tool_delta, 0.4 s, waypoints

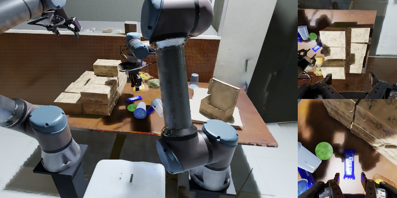R -83 553 1010, 0 100 0, -49 0 87, 53. L -382 229 916, 6 89 46, -99 1 10, 87. Camera 643, 0 53 85, 100 0 0

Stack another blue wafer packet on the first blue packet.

R501501570500500500501 L500500500500500500501
